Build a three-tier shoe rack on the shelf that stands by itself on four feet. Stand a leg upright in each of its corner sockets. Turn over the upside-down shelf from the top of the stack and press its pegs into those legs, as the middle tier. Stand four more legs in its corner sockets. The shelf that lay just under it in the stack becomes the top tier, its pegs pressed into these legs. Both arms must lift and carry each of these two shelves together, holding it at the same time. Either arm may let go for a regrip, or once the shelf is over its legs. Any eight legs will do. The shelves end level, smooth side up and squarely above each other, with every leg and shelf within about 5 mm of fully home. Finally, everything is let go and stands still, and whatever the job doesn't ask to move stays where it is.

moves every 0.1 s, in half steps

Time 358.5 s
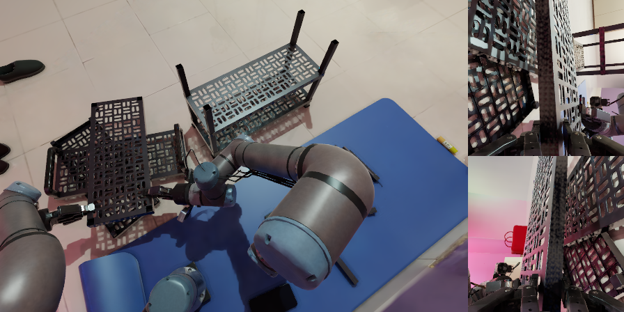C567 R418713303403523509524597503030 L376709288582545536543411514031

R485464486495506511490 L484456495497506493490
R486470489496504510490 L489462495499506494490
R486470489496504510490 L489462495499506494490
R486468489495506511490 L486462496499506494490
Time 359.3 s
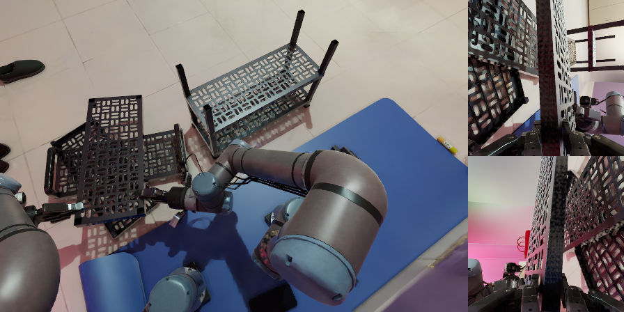C567 R414705300402515512515599498029 L372700287586541531539409513029

R485468490496506510490 L486462496498504496490
R485468490496506510490 L486462496498504496490
R483466489495506511490 L484460495498506496490
R483464489497506512490 L483456497499506494490
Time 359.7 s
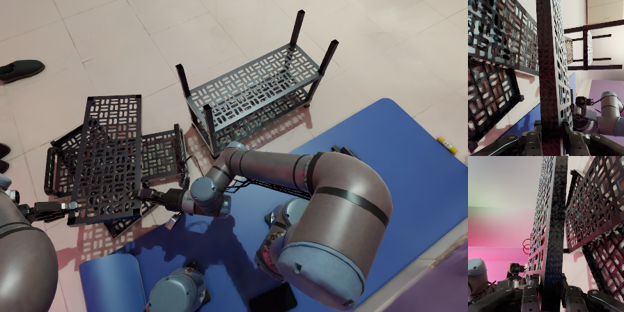C567 R413702299402512514511599496028 L371696287587540530538408513028

R481462488497506512490 L483456497499506494490
R485468490496506510490 L486462496499504494490
R485466490496506510490 L486462496498504496490
R485466490495506511490 L486462496498504496490
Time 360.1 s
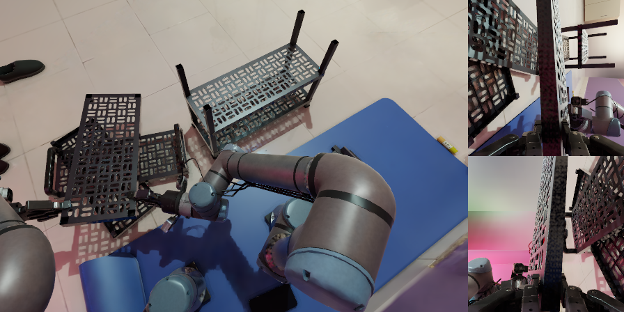C567 R411698297402507517507600494028 L368691286588538528536408512027

R483464489497506512490 L486460496498506496490
R483462489497506512490 L484456495499506494490
R484462488497506512490 L484456495499506494490
R485468490498506511490 L486462496499504494490
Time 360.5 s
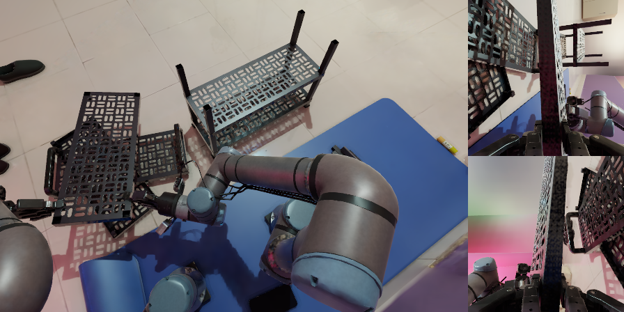C567 R409694296402503519502600493027 L367686286589537526535407512026

R485466490498506511490 L486462496499504494490
R485466490498506511490 L486462496499504494490
R483464489497506512490 L484458495499504494490
R483464489495506511490 L484456495499506494490
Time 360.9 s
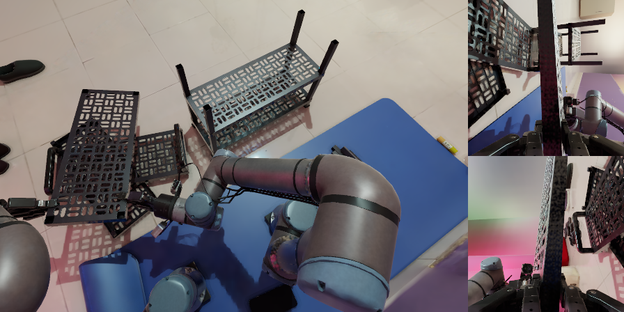C567 R407689294402498521496600492026 L364680285591535524533406512026

R481462488495506511490 L484454495497506493490
R485470490496506510490 L486462496498504496490
R485468490496506510490 L486462496499504494490
R485468490498506511490 L486462496499504494490
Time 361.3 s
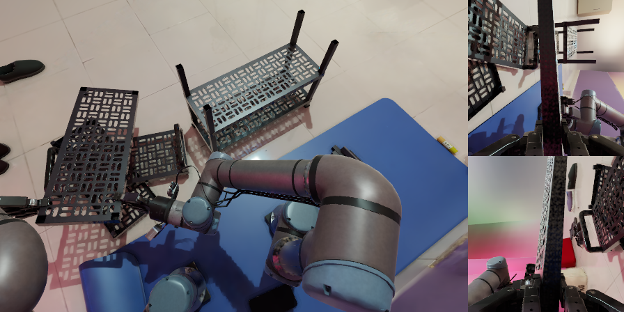C567 R405685293403494524492599490025 L363675285592533522531406512025

R485466490498506511490 L484460495499504494490
R483464489497506512490 L484456495499504494490
R483462489497506512490 L484454495497504493490
R486470492498506511490 L487462494499504494490
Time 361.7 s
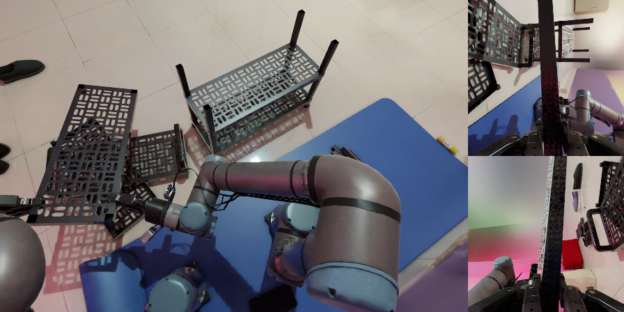C567 R403680291404490526487599489024 L361670284593530520528405512024

R486468492498506511490 L487462494499504494490
R486468492498506511490 L487462494500504493490
R485464490498506511490 L485458493500504493490
R485462490498506511490 L485456493498504492490
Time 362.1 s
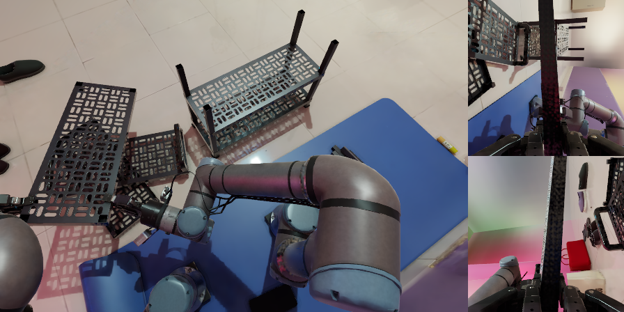C567 R402676290405486528482598489023 L359665284594528519526404512023

R483462489498506511490 L485454493499504490490
R486468492499504509490 L487462494500502493490
R486468492499504506490 L488462493
R488466490 L488462493
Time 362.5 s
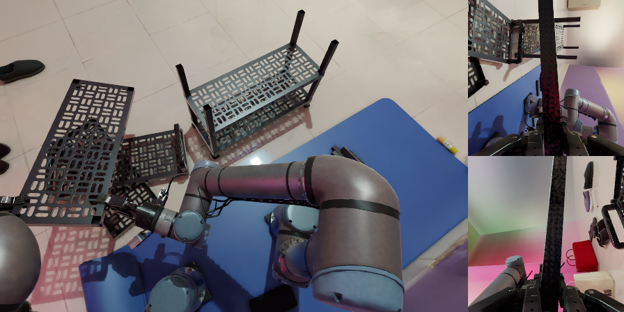C567 R400672288406482530478597489023 L357660283595525518523403512023

R488462490 L486460492498502499490
R488460490 L488456490
R488458490499502502490 L488454490
R489466491 L489462491
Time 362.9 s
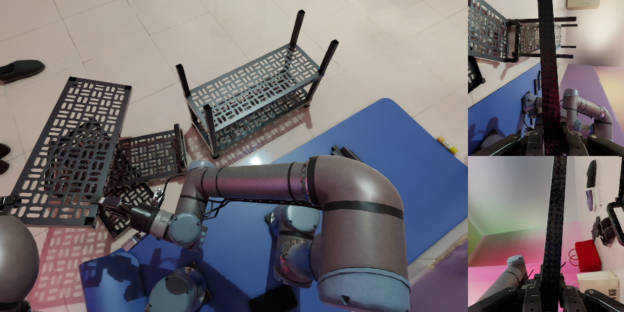C567 R398667287407482531477597488023 L356655282595525517523403512023

R492476495 L493474493
R495486497 L495484497
R497494501 L497492498
hold
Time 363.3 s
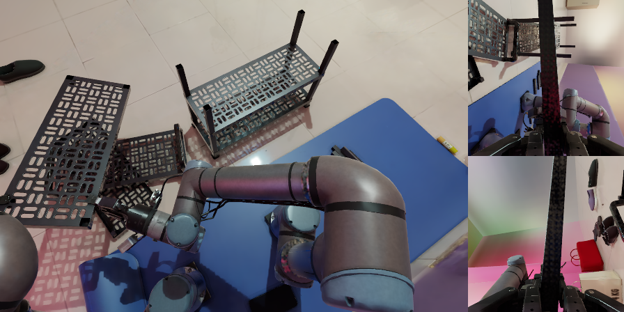C567 R397664286407481531477597488023 L355653281595525517523403512023

hold
hold
R501502503500502500540
R501502503500502500540
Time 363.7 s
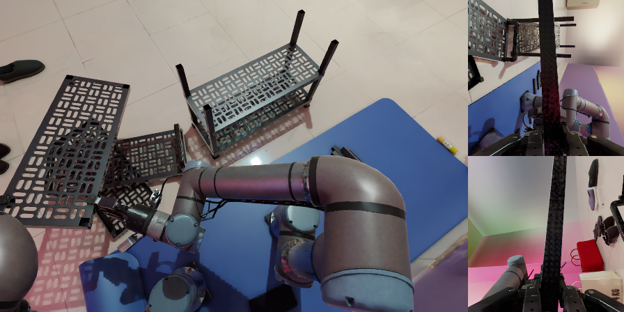C567 R397664286407481531477597488023 L355653281595525517523403512023

R501502503500502500540
R501502503500502500540
R500502500500500500540
R500502500500500500535
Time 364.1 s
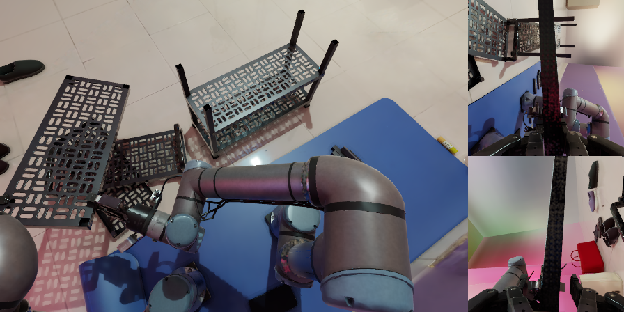C567 R398664287407481532476596488060 L355653281595525517523403512023

R499502497500500500519
R499502497500500500513
R501502498500500500512
R500502500500500500505
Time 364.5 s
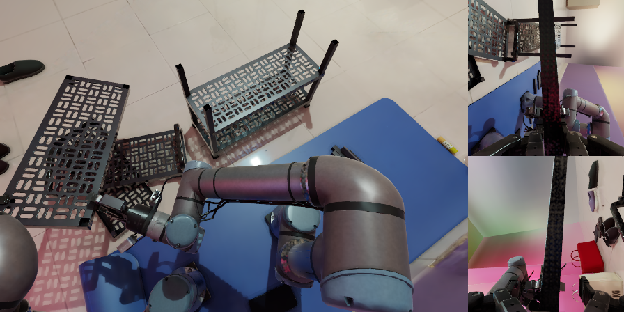C567 R397664286407481532476596488076 L355653281595525517523403512023

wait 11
R491504532498504499500
R472518620489516498500
R456538732478532498500
R461536716479530499500
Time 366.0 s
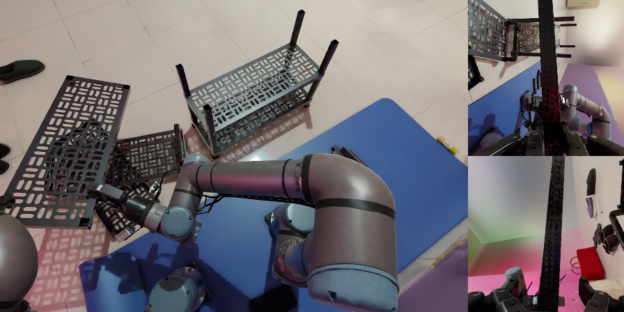C567 R396666294408482536477596487076 L355653281595525517523403512023

R468552792472540499500
R482540725478532501500
R496548759476536501500
R505544730480532502500
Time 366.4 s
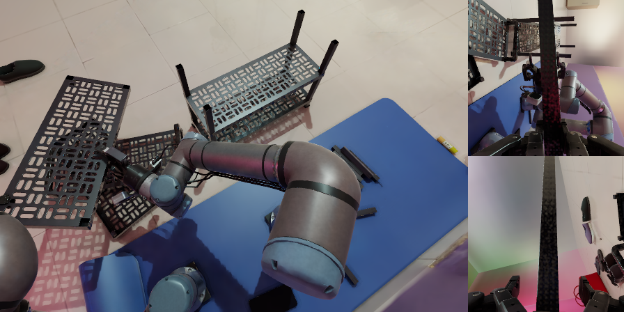C567 R392672329416488552474595480076 L355653281595525517523403512023

R508534675485524502500
R508522616490516501500
R505512564494508501500
R501506532
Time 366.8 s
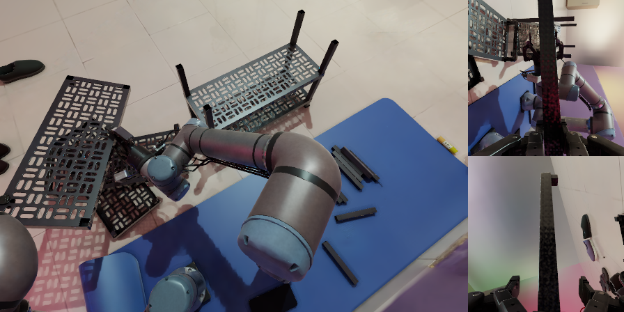C567 R393675346420490560472593478076 L355653281595525517523403512023

R500502514
R500500507
hold
hold
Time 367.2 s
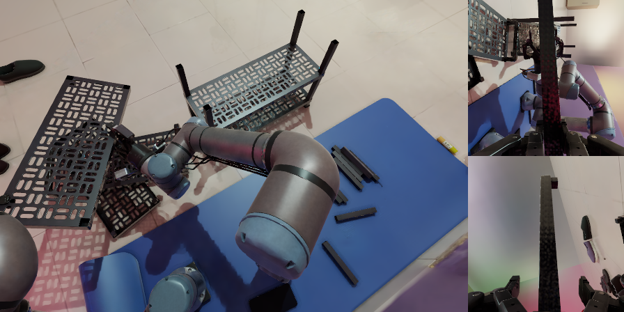C567 R393676347421490560471593477076 L355653281595525517523403512023

hold
hold
hold
R499500497500500500460
R499500497500500500460
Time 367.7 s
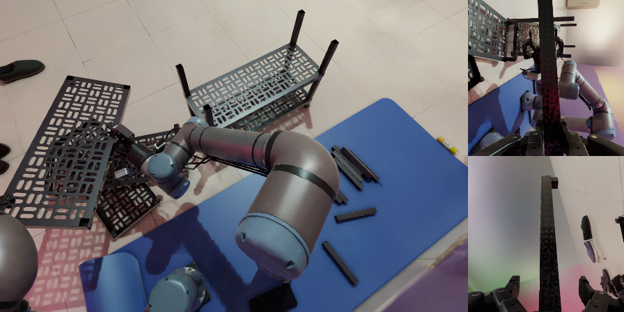C567 R393676347421490560471593477076 L355653281595525517523403512023

R499500497500500500460
hold
R500500500500500500460
R500500500500500500460
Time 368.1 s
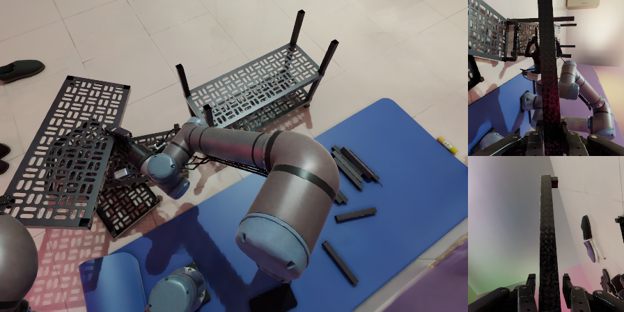C567 R393676347421490560471593477037 L355653281595525517523403512023

R500500500500500500463
R500500500500500500464
R500500500500500500468
R500500500500500500478
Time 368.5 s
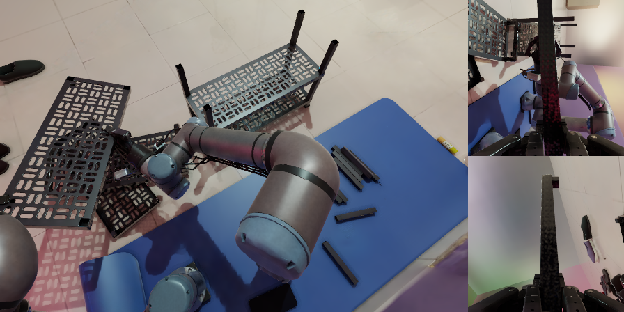C567 R393676347421490560471593477022 L355653281595525517523403512023

R500500500500500500478
R500500500500500500478
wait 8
L500500500500502500525
L500500500500502500525
L500500500500502500525
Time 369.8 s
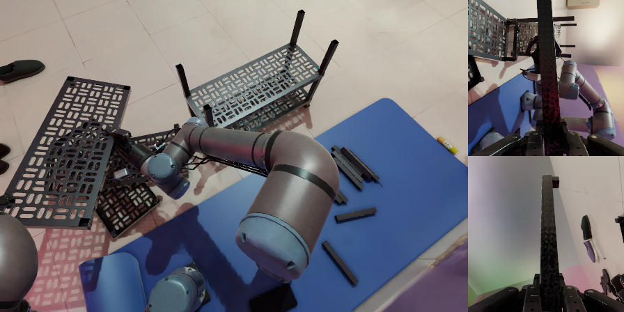C567 R393676347421490560471593477022 L355653281595525517523403512027

L500500500500502500525
L500502500500500500516
hold
hold
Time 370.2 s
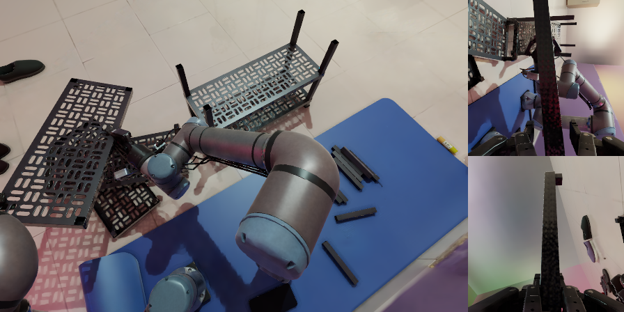C567 R393676347421490560471593477022 L355653281595525516523403512048

hold
hold
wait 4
L495498497498496515528
L489496495494494532528
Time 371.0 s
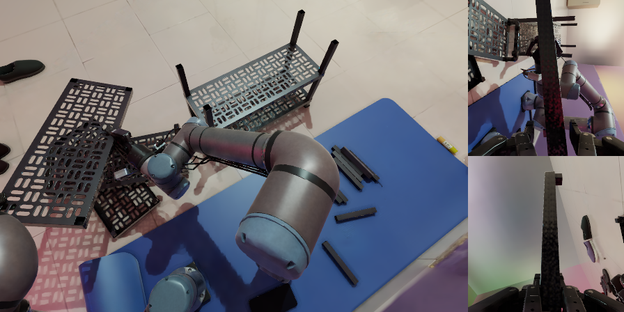C567 R393676347421490560471593477022 L355653281595525517523404512048

L485492490493486545528
L481490486492482554528
L480490483491474556512
L481490481491468556500
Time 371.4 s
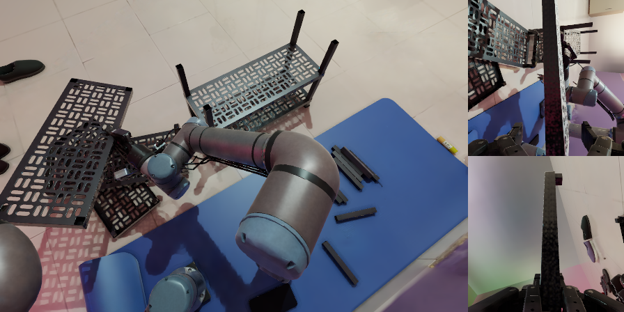C567 R393676347421490560471593477022 L352653280586545522542411518076

L485490479492462554500
L488488478493458550500
L493490477492454547500
L496490476494450543500
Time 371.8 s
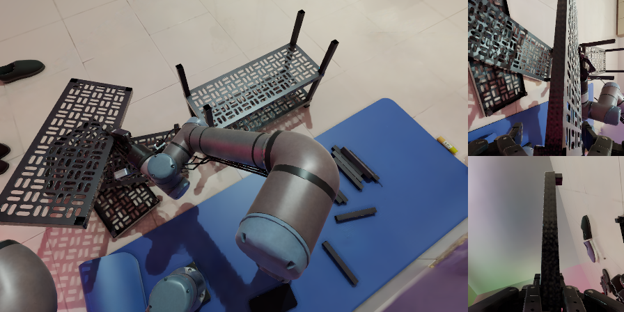C567 R393676347421490560471593477022 L351652277570563533556423530076

L499492476494448539500
L502492475494444536500
L506492475497442531500
L508494476498440529500
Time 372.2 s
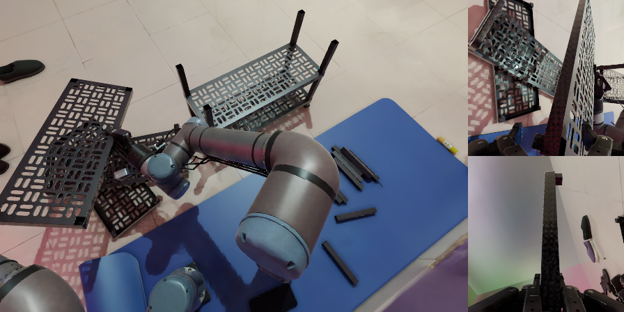C567 R393676347421490560471593477022 L351651274550574545559433545076

L512494477501440524500
L515494476502438523500
L517496477505438518500
L518496478507436516500
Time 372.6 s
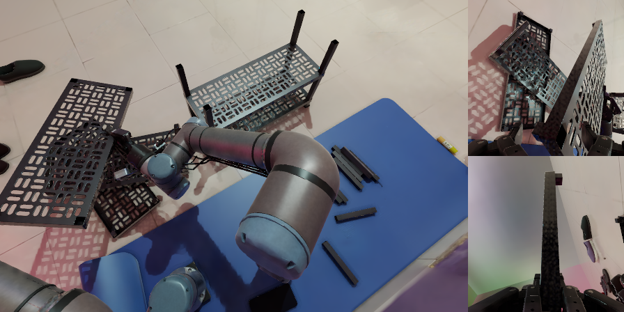C567 R393676347421490560471593477022 L352651272530577556551438559076

L520498479510436514500
L520498479514436511500
L522498481518436509500
L523500482521438508500
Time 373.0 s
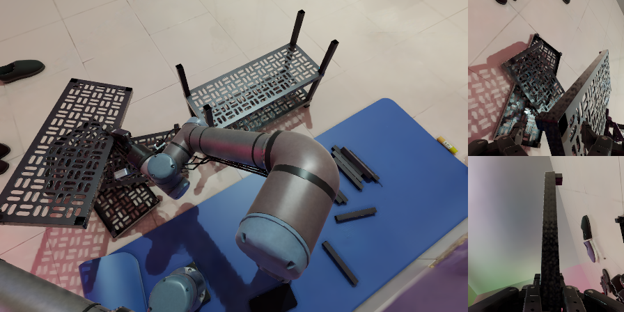C567 R393676347421490560471593477022 L354651269510575565537437568076

L524500484525440509500
L525500487528442508500
L525500490532444509500
L526500493536444511500
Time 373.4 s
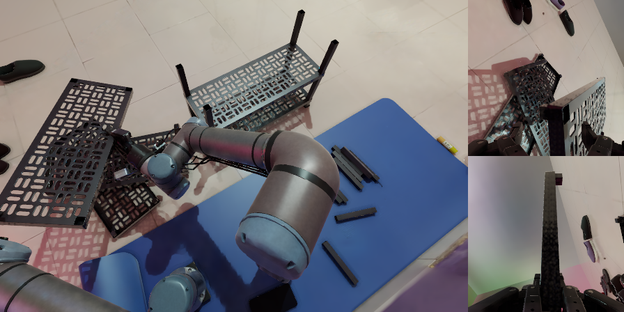C567 R393676347421490560471593477022 L357652268490568573522430568076

L527502495540448511500
L528502496542450512500
L523502498534464510500
L521502501533468511500
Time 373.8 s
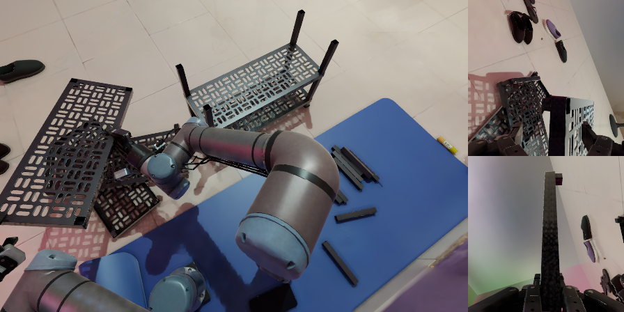C567 R393676347421490560471593477022 L360652267471555579513421560076

L520502503533472511500
L517500503530476512500
L516500505530478512500
L515500507530480512500
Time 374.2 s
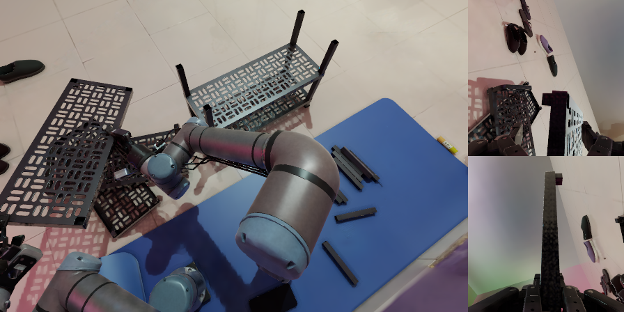C567 R393676347421490560471593477022 L361653268461543581510414550076

L514500508529482514500
L512500507528484513500
L511502509526486511500
L509502508523490512500
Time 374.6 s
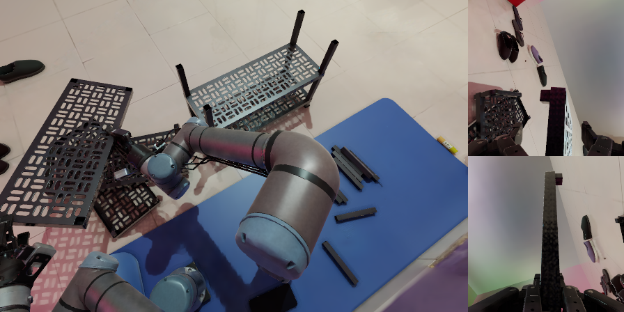C567 R393676347421490560471593477022 L363653269453531583512409541076

L508502510521492511500
L506502509520494510500
L506502509516494508500
L505500508516494508500
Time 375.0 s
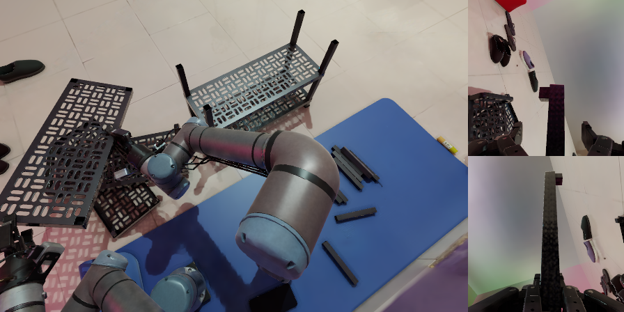C567 R393676347421490560471593477022 L364653270450523583514407534076

L505500508514494508500
L503500507514496508500
L503500507514498508500
L503500507514498508500
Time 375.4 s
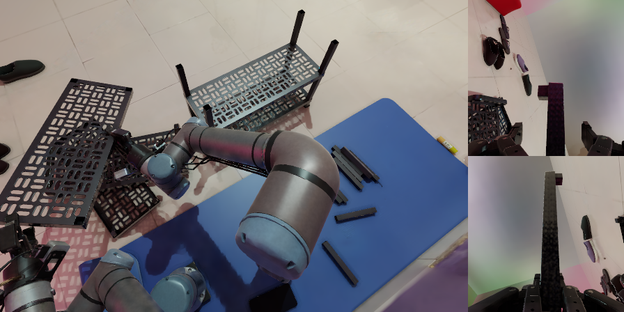C567 R393676347421490560471593477022 L364653270447516583517406529076

L503502507514498508500
L503502507515498510500
L503502507515498510500
L503500507515498510500
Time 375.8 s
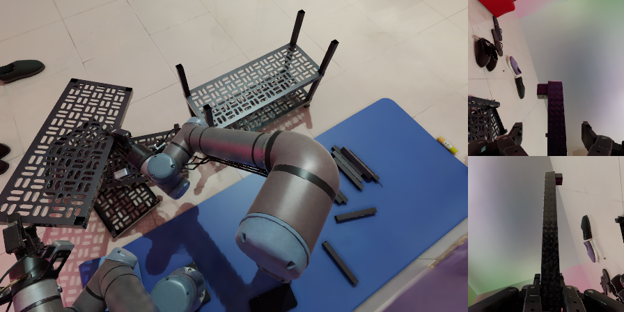C567 R393676347421490560471593477022 L365653271446508584521405523076

L503500507514500508500
L501500506508500505500
L502500504505500503500
hold
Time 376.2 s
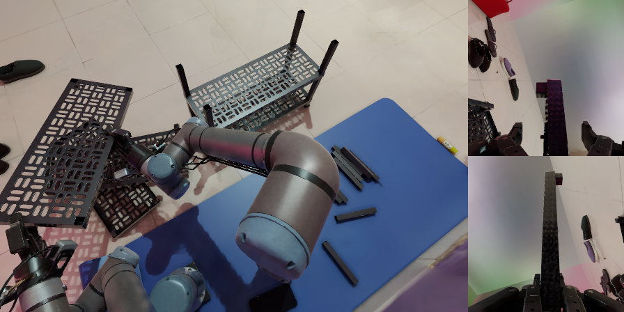C567 R393676347421490560471593477022 L365653272446504584523405519076

hold
hold
hold
hold
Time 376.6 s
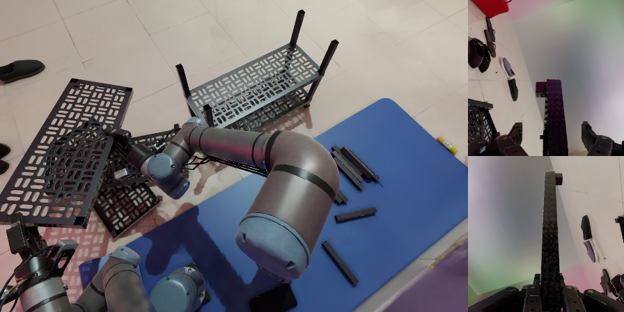C567 R393676347421490560471593477022 L365653272445503584523404518076

L494498506498502499500
L491496511497504498500
L486494515492506497500
L485492517490508496500
L487492513492506497460
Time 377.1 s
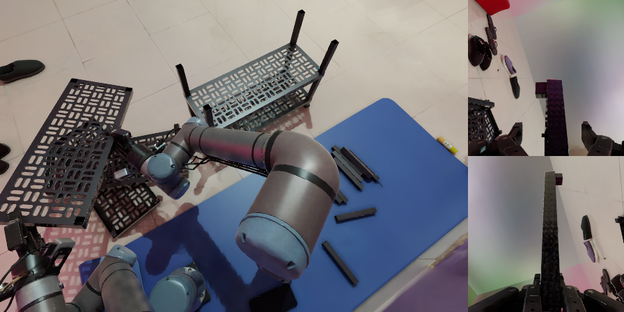C567 R393676347421490560471593477022 L364653273447505585522405520076

L492492509496504500460
L495494504497502501460
L498494503
L499496502500500500460
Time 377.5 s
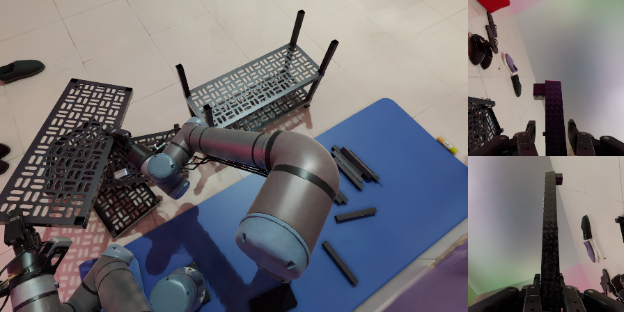C567 R393676347421490560471593477022 L363653274448507585522405522044

L500496500500500500460
L500496500500500500464
L500498500500500500464
L500498500500500500477
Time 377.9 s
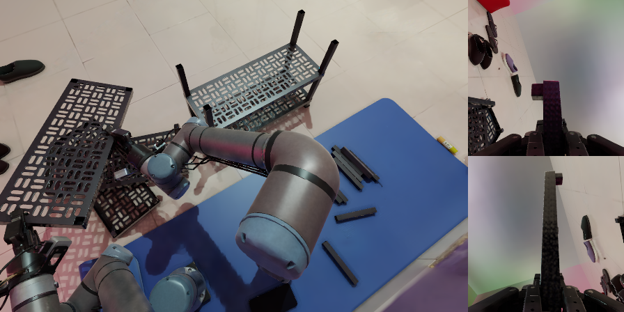C567 R393676347421490560471593477022 L363653275448507585522405522022

L500500500500500500477
L500500500500500500477
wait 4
R507490504500504500490 L499490506500502500490
R512480507 L499480513500506500490
R519470512501508498490 L498472518500508500490
R522464514501510498490 L498466522500510500490
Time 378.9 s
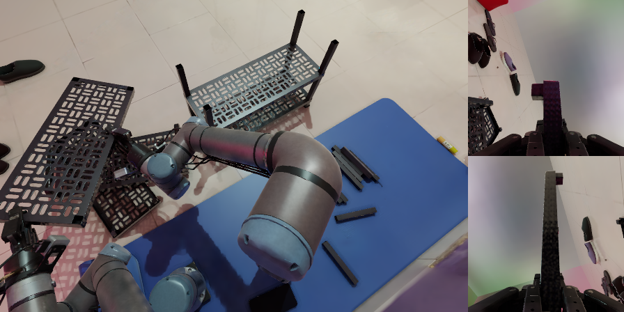C567 R393674347421490561471593478022 L363651275450507586522405521022

R524460515501510498490 L498464525500510500490
R525458516501510498490 L500462526500510500490
R525458516500510500490 L499460528500510500490
R525458516500512500490 L499460528500510500490
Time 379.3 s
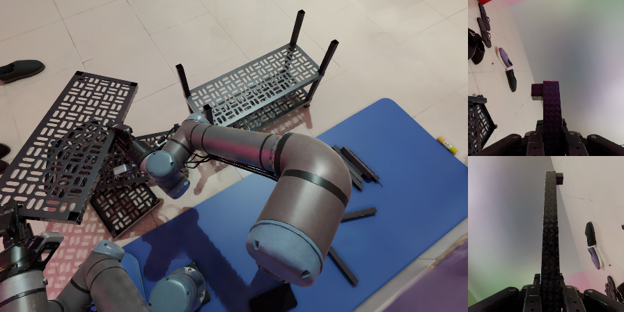C567 R397669349424491564471593479022 L363646279454507588523405520022

R527458517500512500490 L501462529500510500490
R529458518500512500490 L501464529501510498490
R529460518503510499490 L503466530501510498490
R531460519503510499490 L504468531501510498490
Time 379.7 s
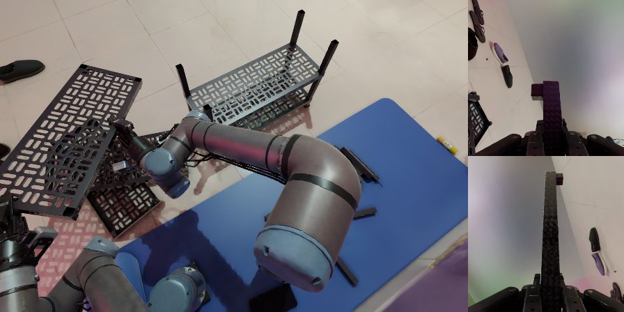C567 R400665351427491568470593481022 L363642282457507590524405519022

R531460519503510499490 L504468531501510498490
R531460519501510498490 L506468532501510498490
R531460519501510498490 L506468532501510498490
R531462519501510498490 L507468530501510498490
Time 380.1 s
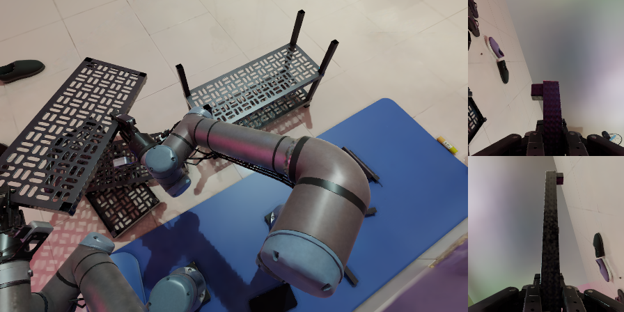C567 R403660353430491571470594482022 L363638286461507592524405517022

R531462522501510498490 L509470531501510498490
R531464522501510498490 L509472531501510498490
R533464523501510498490 L510472532501510498490
R536466522501510498490 L512474534501510498490
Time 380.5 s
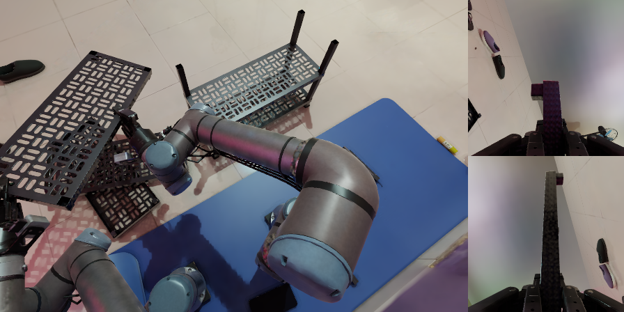C567 R407657355432491573470594484022 L364635289465507593524404516022

R536466522503510499490 L512474534501510498490
R536466522503510499490 L512474534501510498490
R536466522503510499490 L512474534501510498490
R536466522501508498490 L512476534501508498490
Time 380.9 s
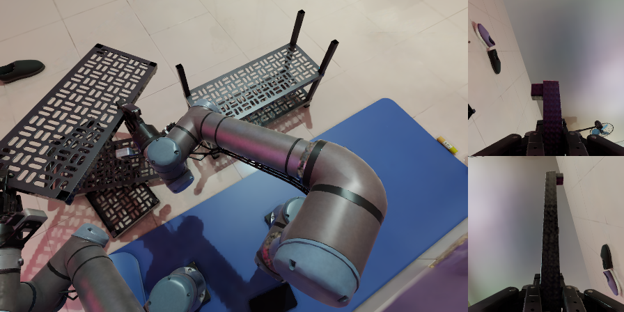C567 R411653358435491576469594485022 L366631293469506595525404515022

R536468522501508498490 L514478535501508498490
R537470523501508498490 L514480535501508498490
R537470523502508497490 L515480536501508498490
R537470523502510497490 L515480536502508497490
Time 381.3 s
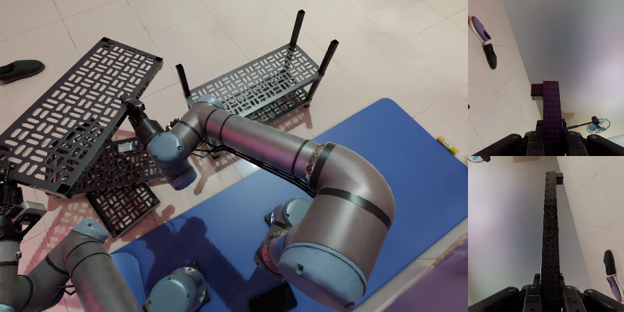C567 R415649361438491578470594487022 L368628298472506596524404513022

R539470524502510497490 L515482536500508496490
R539472524502510497490 L515482536500508496490
R539472524501508498490 L517482537500508496490
R539472524501508498490 L515482536501508498490
